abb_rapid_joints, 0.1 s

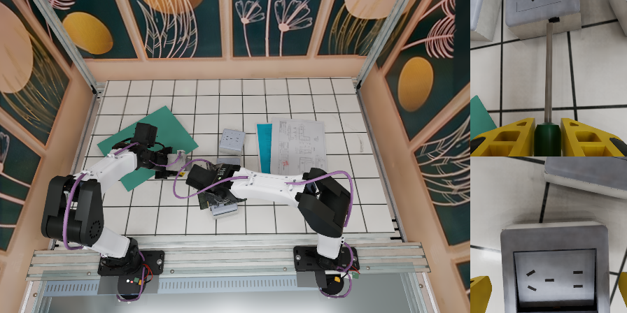R joints 67 106 77 -51 12 52, 189 21 66, 26 6 -96, 22 -98 -1, 92. L joints -11 89 51 -31 34 82, 297 155 73, 18 -60 -78, -96 7 -27, 18. Camera -142 -20 933, 49 -1 -87, -2 -100 0
T_ROB_R: MoveAbsJ [67.2,105.8,76.5,-50.8,11.7,51.5], vmax, fine, tool0;
T_ROB_R: g_MoveTo 92.3;
T_ROB_L: MoveAbsJ [-10.7,89.1,50.8,-31.1,33.7,82.2], vmax, fine, tool0;
T_ROB_L: g_MoveTo 18.1;

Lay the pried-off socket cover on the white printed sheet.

T_ROB_R: MoveAbsJ [67.4,107.8,76.1,-50.3,12.0,51.7], vmax, fine, tool0;
T_ROB_R: g_MoveTo 93.0;
T_ROB_L: g_MoveTo 0.0;
